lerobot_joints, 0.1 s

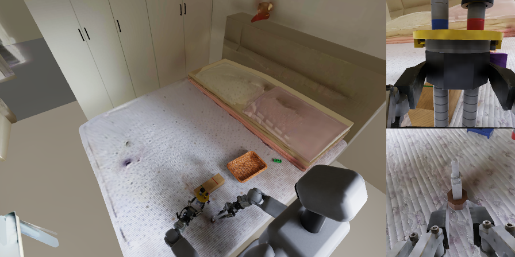R joints 109 -87 -164 99 -33 -19 -59, 356 73 65, 26 72 -65, 94 -34 0, 24. L joints 42 -60 -5 -51 -40 -38 75, 494 129 166, 30 -95 2, -94 -30 -14, 64. Camera 41 520 1495, 56 -40 -73, -58 -81 0
{"right_j1.pos": 108.5, "right_j2.pos": -86.6, "right_j3.pos": -163.5, "right_j4.pos": 98.7, "right_j5.pos": -33.4, "right_j6.pos": -18.6, "right_j7.pos": -59.0, "right_grip.pos": 27, "left_j1.pos": 42.0, "left_j2.pos": -59.9, "left_j3.pos": -5.0, "left_j4.pos": -51.2, "left_j5.pos": -39.7, "left_j6.pos": -37.5, "left_j7.pos": 75.5, "left_grip.pos": 73}

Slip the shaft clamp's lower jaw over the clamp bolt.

{"right_j1.pos": 105.7, "right_j2.pos": -83.3, "right_j3.pos": -161.5, "right_j4.pos": 102.9, "right_j5.pos": -33.2, "right_j6.pos": -17.9, "right_j7.pos": -59.9, "right_grip.pos": 74, "left_j1.pos": 42.0, "left_j2.pos": -59.9, "left_j3.pos": -5.0, "left_j4.pos": -51.2, "left_j5.pos": -39.7, "left_j6.pos": -37.5, "left_j7.pos": 75.5, "left_grip.pos": 50}
